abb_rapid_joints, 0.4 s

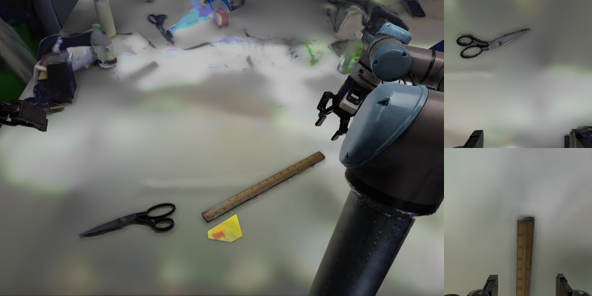R joints 70 -61 81 -90 -76 -145, 614 -320 137, -23 35 -91, -84 -53 0, 63. L joints 71 -127 113 -102 -82 -15, 368 358 420, 46 -1 -89, 2 100 -1, 88. Camera -11 -18 842, 62 1 -79, 2 -100 0
T_ROB_R: MoveAbsJ [69.7,-60.6,81.0,-90.4,-75.8,-144.5], vmax, fine, tool0;
T_ROB_R: g_MoveTo 62.5;
T_ROB_L: MoveAbsJ [71.1,-126.8,112.8,-101.9,-82.3,-15.5], vmax, fine, tool0;
T_ROB_L: g_MoveTo 87.5;

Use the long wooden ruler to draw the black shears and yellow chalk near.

Stop;
